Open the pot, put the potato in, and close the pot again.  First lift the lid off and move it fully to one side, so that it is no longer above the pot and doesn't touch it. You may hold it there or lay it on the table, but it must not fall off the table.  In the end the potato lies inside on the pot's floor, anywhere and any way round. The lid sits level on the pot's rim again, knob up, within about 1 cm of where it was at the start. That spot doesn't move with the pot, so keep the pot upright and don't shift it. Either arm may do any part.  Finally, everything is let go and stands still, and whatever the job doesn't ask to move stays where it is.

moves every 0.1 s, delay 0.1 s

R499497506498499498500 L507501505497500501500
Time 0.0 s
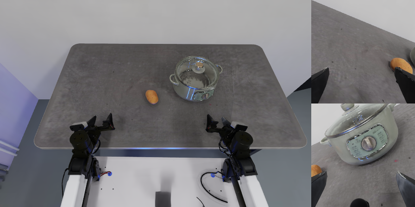C558 R573678345478525594588547507088 L442678346517523596591459494088

R498494512496498497500 L514502509493499502500
R496484522496497494500 L521499516490497503500
R493478529495496492500 L524496521489495503500
R494480526496496493500 L519495519492495502500
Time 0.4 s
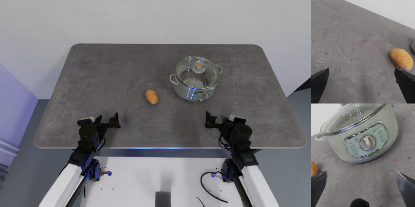C558 R572677350478535591590543506088 L449681349517536591592462498088

R496482527496497492500 L520496519491494502500
R495484529493496491500 L525499520488495503500
R495485526494497492500 L523501518489496503500
R496487525493496492500 L522503517488496503500
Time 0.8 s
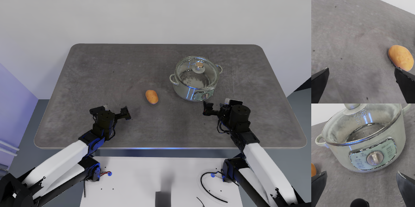C558 R570670360477544587593535508088 L459680356512550586594466507088

R496487528491496491500 L525505518486496504500
R496488525492497492500 L523504516487497504500
R495490525491497492500 L522506515486496504500
R495490528490496491500 L525506517485496505500
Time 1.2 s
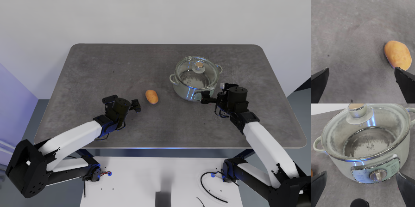C558 R568664370478554581596526509088 L469681363508563577595471514088

R496491525491496492500 L522506514487497505500
R496493524491496492500 L521507514486497505500
R495492528490496491500 L525506516485497505500
R495493526491497492500 L523506513486498504500
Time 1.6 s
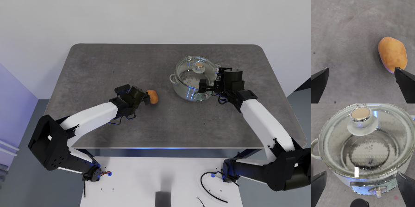C558 R566661380479564574598519511088 L477682369503574567595478521088

R495494525491497492500 L523508512485498505500
R495495526490496491500 L524508514484497505500
R495496525491496492500 L523508512485498505500
R497499519491497493500 L517508508487498505500
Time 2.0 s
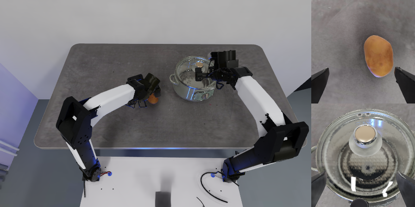C558 R563656392483574565598509516088 L489683377498586551595486527088

R497499515493498494500 L513507506489498504500
R498500513494498495500 L511507504491498504500
R498501511495499496500 L509507503492499503500
R499502509496499497500 L507506502493499503500
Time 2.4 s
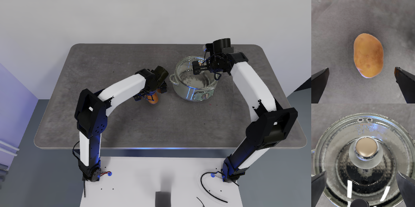C558 R561654398486579560598503518088 L495684380494591541595492530088

R499503506496499498500 L505506502494499503500
R500502506497499498500 L504506502495499503500
R500502506497500498500 L503506501495500503500
R499502507497500498500 L504506501495500503500
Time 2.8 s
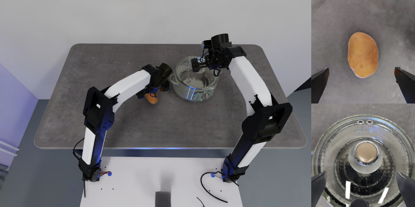C558 R561653401488581557598501520088 L498684382493593536595495531088

R499503507497500498500 L504506502495500503500
R499504504 L502506501496499503500
R500504502 L499505499498499502500
R500503501 L498505498
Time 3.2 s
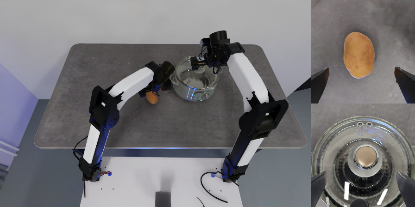C558 R560652402489583555598500520088 L500684383492594533595497532088

R500504502 L499505498
R500504502 L499504499
R500504502 L499503499
R500503501 L499503500
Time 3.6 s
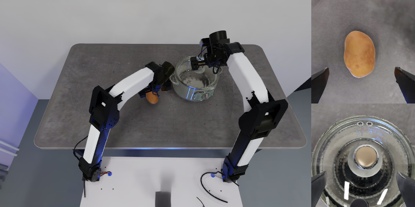C558 R560653403489583555598500520088 L500685383491594532595498532088

L499503500
L498502500
hold
hold
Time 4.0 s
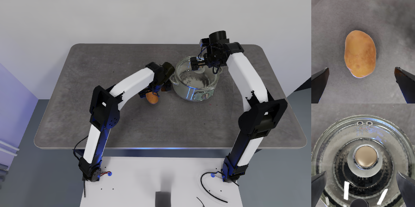C558 R560653403489583555598500520088 L500686383491594532595499532088

hold
hold
R502505505500500500480 L499509502498500500500
R503510510500500500480 L498518504497500500500
R503515515500500500488 L497527507497500500500
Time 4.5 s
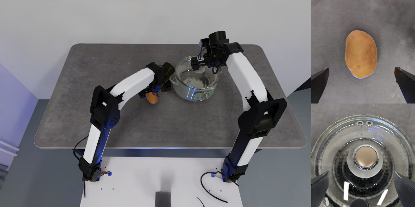C558 R561654404490583554598500519075 L499687383490594531595500532088

R502516515 L498528508497501499500
R500514513 L500525507
R500508508 L501516505
R499507507 L501513504
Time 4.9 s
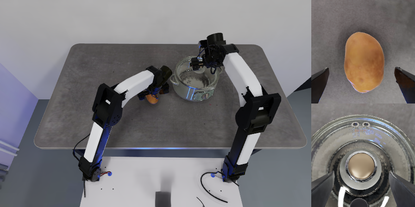C558 R561660408490584554598499519069 L497696385489595528594501533088

R499507506 L501513504
R499508506 L501513504
R499506505 L501511503
R499505504 L501508502
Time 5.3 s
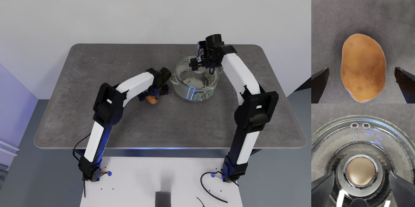C558 R561663410490583554598499519069 L497700386489595528595501532088

R499505504 L501508502
R499505504 L501509502
R499506504 L501510502
R500505504 L501508502
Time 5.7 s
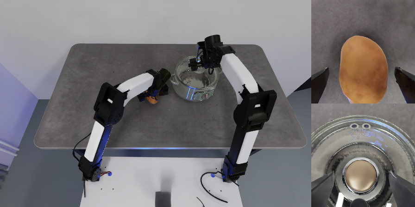C558 R561664411491583554598499519069 L497702387489595528595501532088

R500503502 L501505501
L502503500
L502502500
L501502500
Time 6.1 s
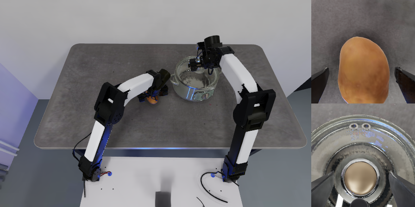C558 R561665412491583554598499519069 L497704388489595528595501532088

L502502500
hold
hold
hold
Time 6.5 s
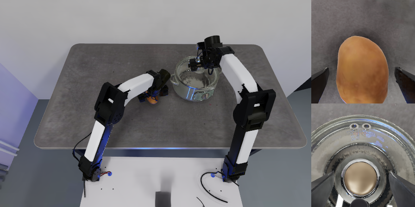C558 R561666412490583554598499519069 L497705388490595528595500532088

hold
R500499500500500500460 L499500502496500499500
R500499500500500500460 L498499504491500497500
R500499500500500500460 L497499504487499496500
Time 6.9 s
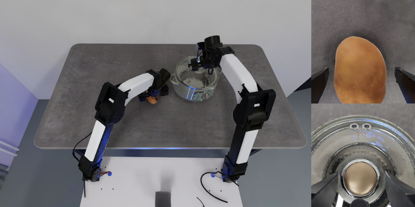C558 R560666412490583554598500520050 L498705388492596526595500532088

R501500500500500500460 L496499503485500496500
R501499500500500500460 L497500501485501497500
R501499500500500500460 L497499499486501498500
L497499498487501498500
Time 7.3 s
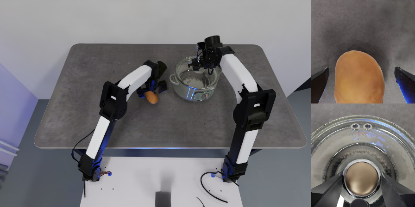C558 R560666412489583554598500520045 L497704392497599510594499533088

L497499497492500499500
L498500495496500500500
L500499497
L501499498
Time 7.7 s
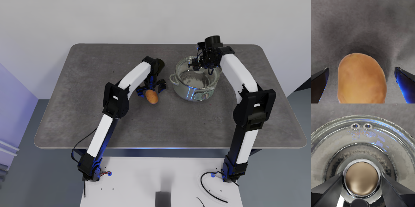C558 R560666412489583554598500520045 L496704392499600502594501533088

L501499498
L501499498
L501499498
hold
hold
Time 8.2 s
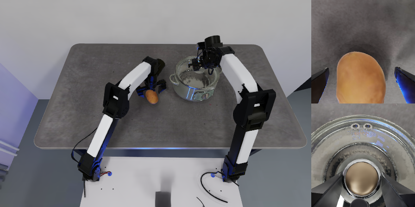C558 R560666412489583554598500520045 L497704391499600501595501532088

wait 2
L499499500500500500460
L500499500500500500460
L499499500499500500460
L500500500500500500460
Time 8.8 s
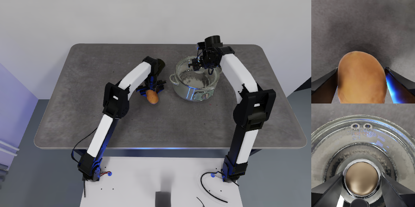C558 R560666412489583554598500520045 L497704391499600501595501532060

L500501501500500500460
L499502501500500500460
R500492501 L500492502503502498490
R500485500 L501484501506504497490
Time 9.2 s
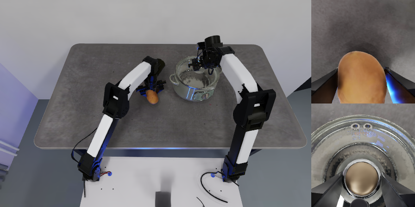C558 R560666412489583554598500520045 L496704391499600501595501532059

R509471500501501500490 L506468502512508495490
R516458501503502500490 L510457503516511494490
R527464503505503500490 L514459504516511495490
R532479501504503500490 L515466504515510496490
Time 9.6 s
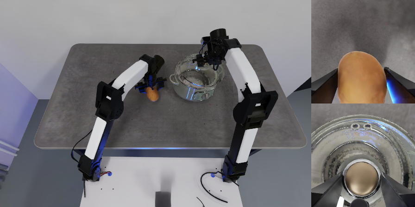C558 R565659411491586551599500517045 L497695390504599511597493525059

R535490499503502500490 L514472504513509497490
R520490500504500501490 L509481504509506498490
R518487502505500501490 L511480505509506498490
R521488503505500501490 L514478505510507498490
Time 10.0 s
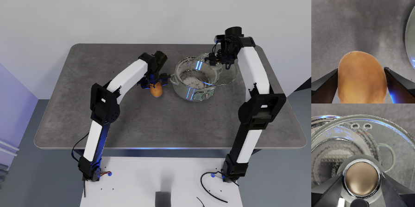C558 R580656409496586551599499510045 L503683391511596526598485512059

R531489502505501501490 L520471505513508497490
R523489502505501500490 L515478505510506498490
R521489502505500500490 L516478508510505498490
R523490502505500500490 L519476509511506497490
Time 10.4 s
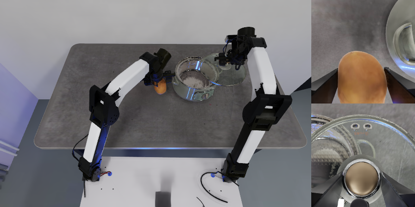C558 R591656409498586551600500505045 L509676392517592535598481503059

R530490502505501501490 L524472510513508497490
R523490503505501499490 L517480507509506498490
R521490503505500500490 L518481508510505498490
R523490504505500500490 L521482510511506497490
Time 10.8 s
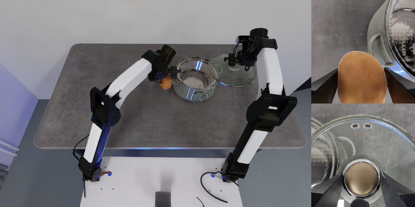C558 R602656407500586551600500501045 L515668394522587544597478493059

R531490503505501500490 L527476512513508496490
R524491504505501499490 L520482509510506497490
R522492504505500499490 L520485510510505498490
R524491505505500500490 L523485512511506498490
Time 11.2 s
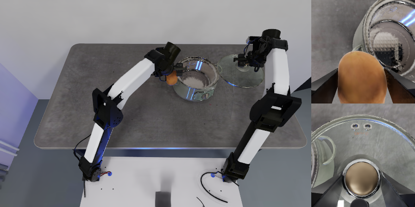C558 R613655406502586551600500496045 L522662397529581551596476484059

R532491505505501500490 L530481513513508497490
R524491505505500499490 L521486509509506497490
R521491505505499499490 L522488511510506497490
R521491505505499500490 L526489513512508497490
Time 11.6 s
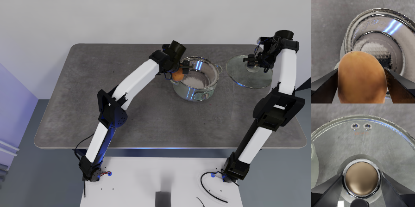C558 R624656405505586551600500491045 L530658400535574557594476474059

R526491505505500500490 L531489513513509497490
R517491505504500499490 L521491508509506498490
R507491506504498499490 L517495508508505498490
R501491507505497500490 L517498509508505498490
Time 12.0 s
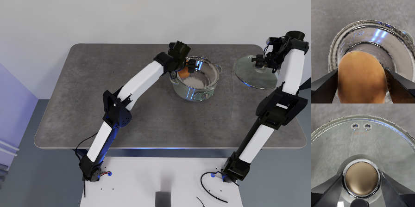C558 R634656404506586551599500488045 L539655403542567562590478463059

R502491508505497500490 L520499509508506498490
R503491508505498500490 L518501506507506499490
R502492508505498499490 L515498505506505499490
R499492507505497500490 L511495504505503498490
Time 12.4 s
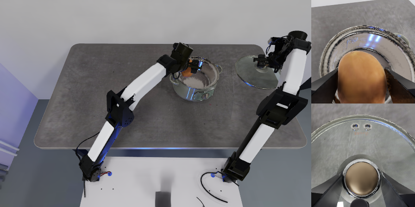C558 R636655404506586551599500487045 L544657406546562564588480457059

R498491508505497500490 L510499504504503499490
R497491508505497500490 L510500504504503499490
R496491508505497499490 L510501503504504499490
R495491508505497499490 L510500503504504499490
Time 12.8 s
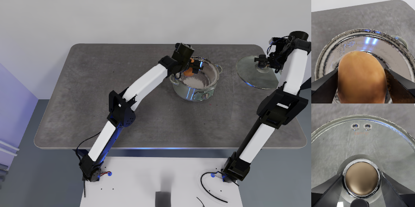C558 R637656404506586551599500487045 L546657407547560565587481454059

R495491509505497499490 L509499502504503499490
R496491508504497500490 L507498502503502499490
R497493505503498500490 L505498501
R499497502 L504498501
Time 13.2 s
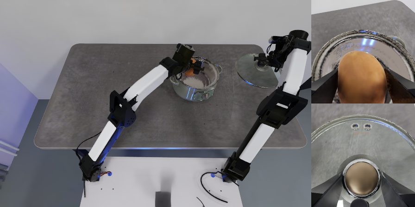C558 R636654405505584554599501489045 L548658408549559565586483451059

L503497501
L503497501
L502498501
L502499500
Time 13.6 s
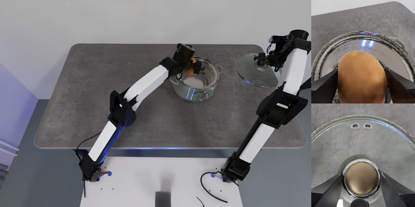C558 R636654406505584554599501490045 L548658408549557565585483451059

hold
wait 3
L505504502502502500490
L509509503503504501490
L515522505505508502490
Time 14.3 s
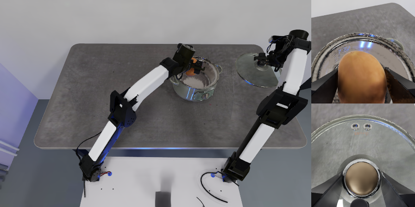C558 R636654406505584554599501490045 L550658408551556566584483449059

L519532506506510504490
L516528505506509504490
L513525504504508504490
L511521504504507504490
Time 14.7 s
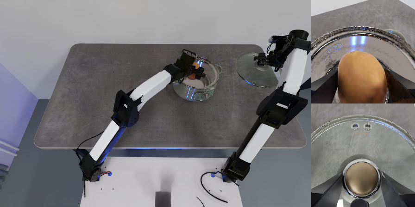C558 R636654406505584554599501489045 L555668410555555563579490440059

L509521503503506504490
L506516502502504503490
L506510502502504501490
L505508503502503501490
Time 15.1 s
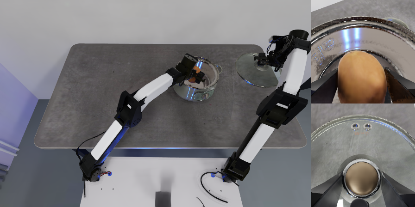C558 R636654406505584554599501489045 L558676411556556561575496434059

L504509502501503501490
L502509502501502502490
L502506502
L502505503501501501490
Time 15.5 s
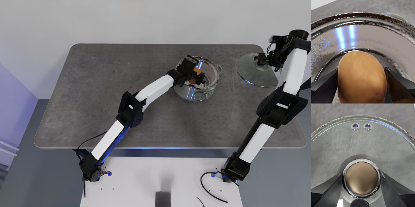C558 R636654406505584554599501489045 L560679412558556560573498432059

L502506502501502501490
L502508501
L501505501500501501514
L500503502500500501514
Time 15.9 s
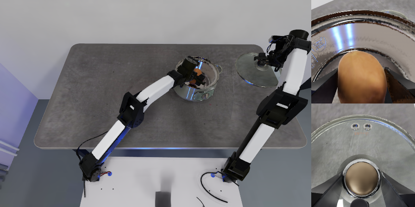C558 R636654406505584554599501489045 L561681412558556559572500430059

L499501501500500501512
L498503500
L498504500
L498504500
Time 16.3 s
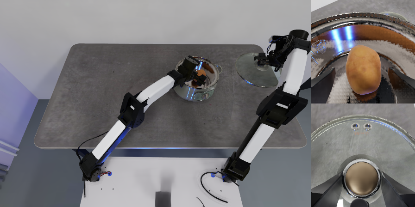C558 R636654406505584554599501489045 L561680412558555560571500430071

L498504500
L499502500
hold
hold
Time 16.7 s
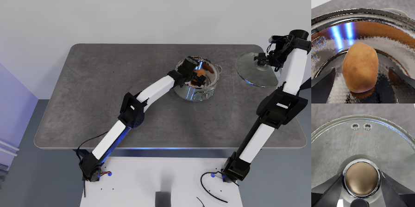C558 R636654406505584554599501489045 L561682412558556559571500430071

hold
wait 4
R488499501500498500490 L497491497
R476499502500497500490 L494483494
R464500504500496500490 L489472490
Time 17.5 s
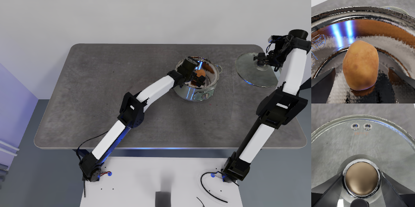C558 R634653406506584555600500490045 L560681411557557559571500430071

R460501505500496501490 L485467486
R462502504500497501490 L484467485
R475502502 L489475490
R475502502500498500490 L485480488
